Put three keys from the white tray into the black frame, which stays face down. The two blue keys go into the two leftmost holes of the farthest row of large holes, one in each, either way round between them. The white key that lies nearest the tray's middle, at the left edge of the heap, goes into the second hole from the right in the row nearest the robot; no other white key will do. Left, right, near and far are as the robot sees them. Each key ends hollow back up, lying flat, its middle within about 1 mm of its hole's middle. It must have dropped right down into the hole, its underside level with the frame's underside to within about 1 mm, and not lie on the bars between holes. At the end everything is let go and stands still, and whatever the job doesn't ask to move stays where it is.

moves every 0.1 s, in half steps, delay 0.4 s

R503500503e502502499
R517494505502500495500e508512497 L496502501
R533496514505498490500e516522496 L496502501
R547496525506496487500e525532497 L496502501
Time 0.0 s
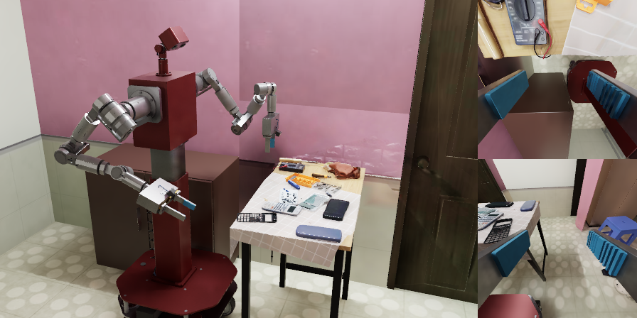C520 R459687610587537469465503406074e334649661 L541686783499600498465498406074e510656813

R560494538509492484500e532538495 L496502501
R573494550512490481500e540546492
R586490560513488478500e550550491
R599482573513484476500e560554489
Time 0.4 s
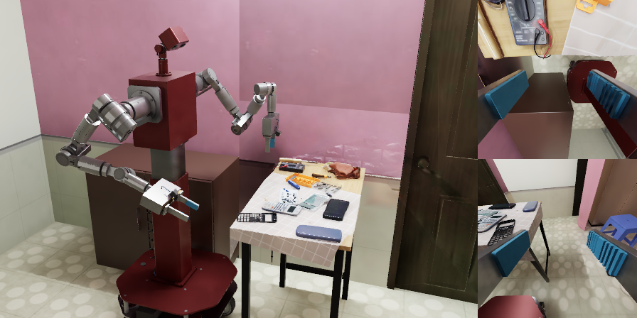C520 R463688613589536471466507406074e336652660 L541686783499600498465498406074e510656813

R606476587513482476500e570556487
R610472603515478477500e577554485
R612468617511472479500e588554479
R610462628511468479500e596548478
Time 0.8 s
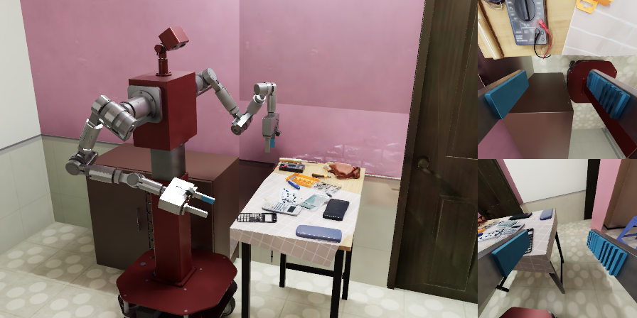C520 R482688628595525484478522405074e348663659 L541686783499600498465498406074e510656813

R605458638510464480500e603542478
R598460647508462482500e611534477
R585466652506458487500e613524478
R575470654501456491500e618516474
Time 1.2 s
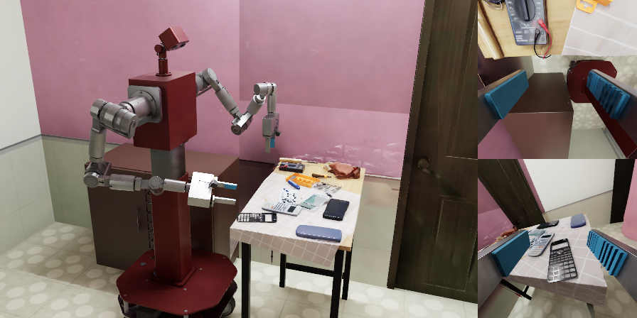C520 R505684654599511506501535406074e365673655 L541686783499600498465498406074e510656813

R563482650494458494500e618504479
R553494640489458498500e619494476
R545508624486460503500e617484477
R540524605479464506500e613474478
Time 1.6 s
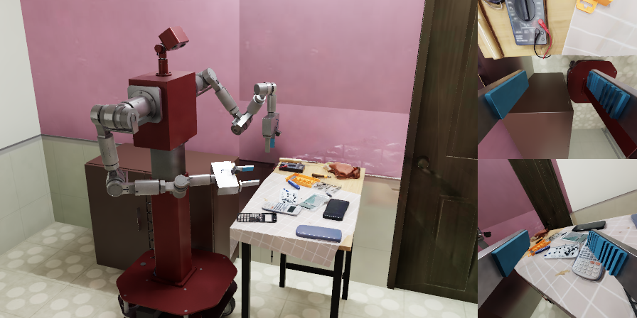C520 R524678688593502536533539414074e389679651 L541686783499600498465498406074e510656813

R539538579476470509500e609466478
R539548554471476513500e601458480
R540554524469484515500e592454484
R546550498466488512500e586448484
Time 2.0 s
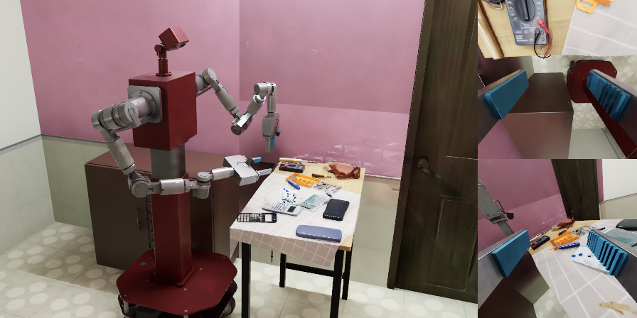C520 R532680714580508559554533422074e410678647 L541686783499600498465498406074e510656813

R551546477468494512500e578446487
R555542457468500512500e569444490
R557532441470504511500e561446491
R555524433472508510500e550450492
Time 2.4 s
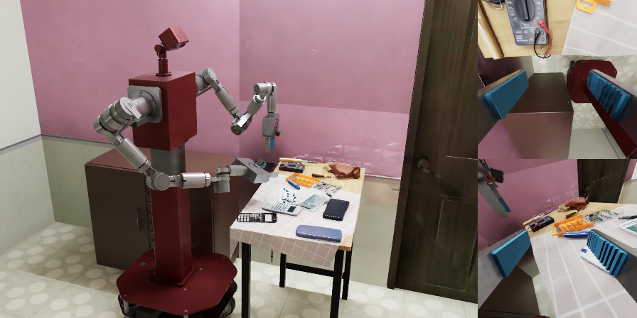C520 R540692724568529567563523426074e431669643 L541686783499600498465498406074e510656813

R550514431475510507500e540454494
R543504436479510506500e532462495
R535500445484510504500e526468497
R527496458490506502500e518476496
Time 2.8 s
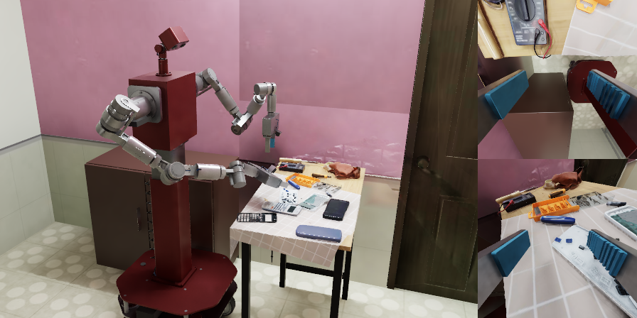C520 R551702715565550558561511422074e445658641 L541686783499600498465498406074e510656813

R518494472494504502500e512484498
R507494491e504494499
R501496497
R501496497
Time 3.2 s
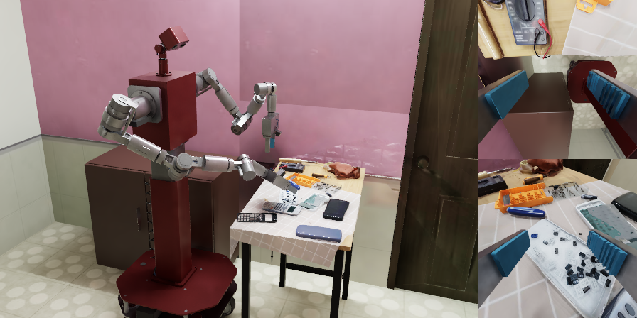C520 R560705702566560544555501417074e451651641 L541686783499600498465498406074e510656813

R501496497
R501496497
R503496497
hold
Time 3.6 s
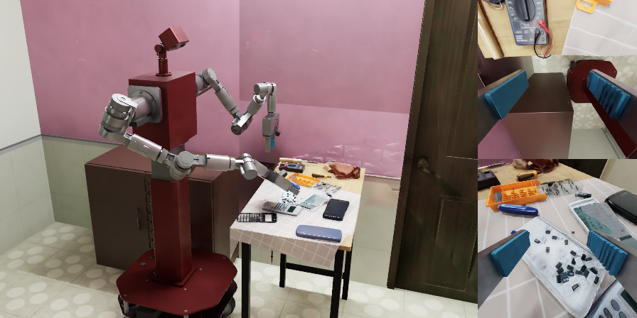C520 R560705701566561543555500416074e452649641 L541686783499600498465498406074e510656813

hold
hold
hold
R502504499500500500460
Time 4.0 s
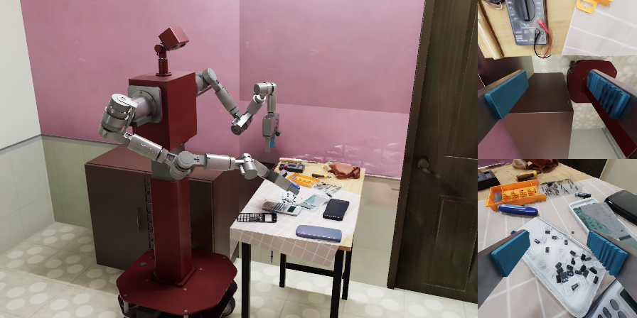C520 R560704701566562543555500416074e452649641 L541686783499600498465498406074e510656813

R503508501500502500460
R502510499500502500462
R503508501500500500475
R504508501500500500490
R503506501
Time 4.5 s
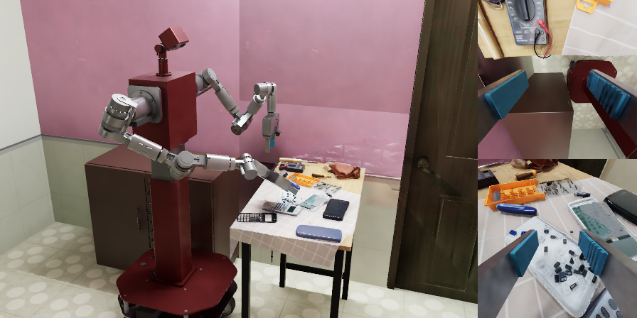C520 R561705701566562543555500416046e452649641 L541686783499600498465498406074e510656813

R502506499
R502508499
R503508501
R501504502
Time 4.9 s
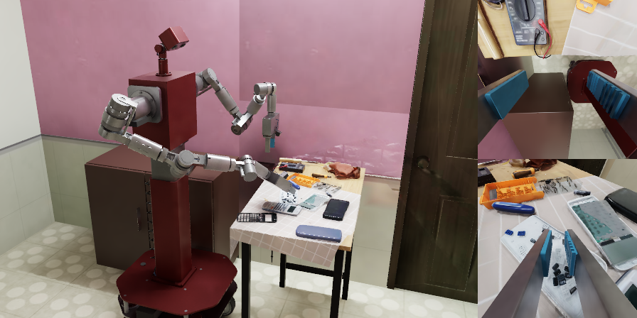C520 R561706700566562542554500416016e452649643 L541686783499600498465498406074e510656813

R501504502
R502506499
R503506501
R503506501
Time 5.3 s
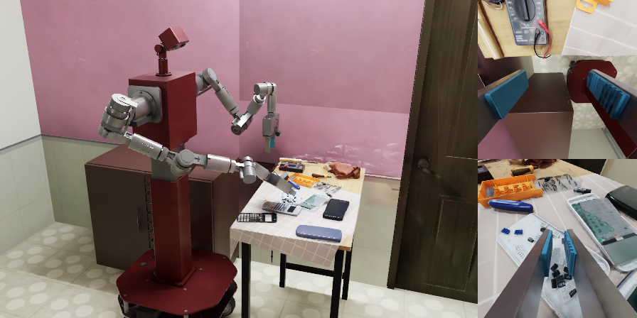C520 R562708700566562542554499416015e452649645 L541686783499600498465498406074e510656813

R503504501
hold
hold
hold
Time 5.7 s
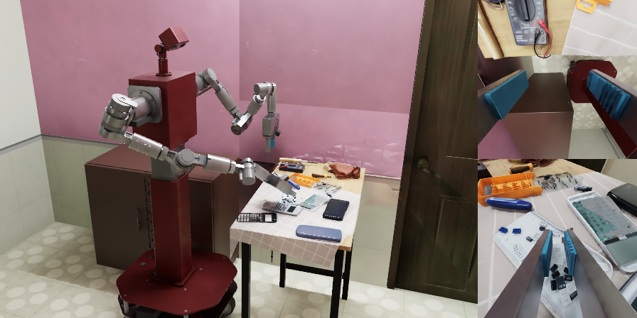C520 R562709700566562542554500416015e452649647 L541686783499600498465498406074e510656813

hold
R500504500
R500506500
R501508502
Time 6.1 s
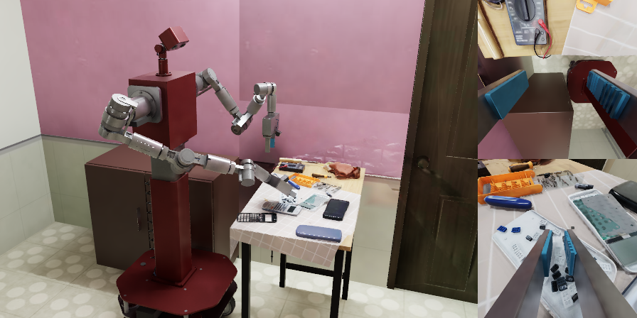C520 R562710701566562543554500416015e452649648 L541686783499600498465498406074e510656813

R499508503
R499504503
R498502501
R494502502
R496504499
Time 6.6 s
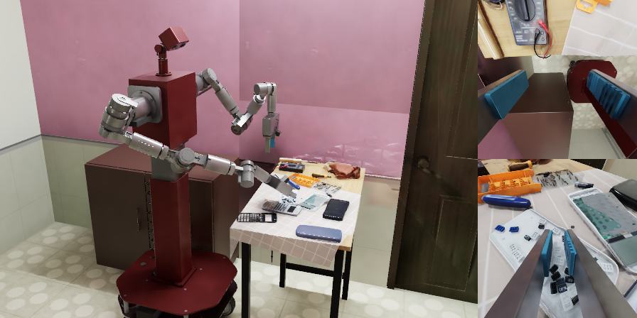C520 R562711701566562543554500416015e452648649 L541686783499600498465498406074e510656813

R497504499
R495502498
R494502496
R497502497
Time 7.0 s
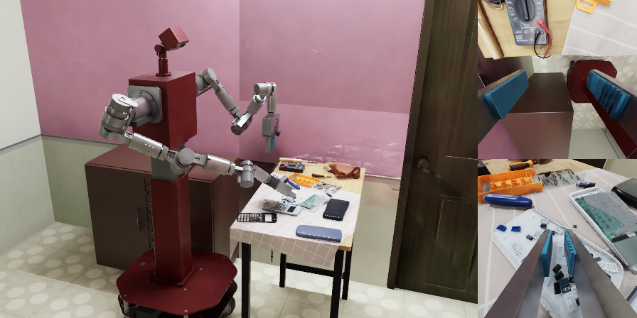C520 R562711701566562543554501416015e452649648 L541686783499600498465498406074e510656813

hold
hold
hold
R500500500500502500486
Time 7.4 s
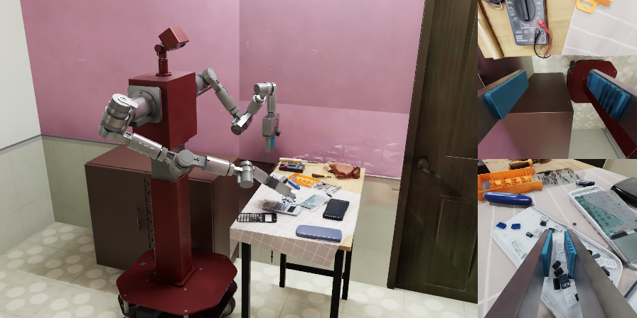C520 R561712701566561543554500416015e452650647 L541686783499600498465498406074e510656813

R500502500500502500486
R500502500500500500494
R500500500500500500494
R500500500500500500494
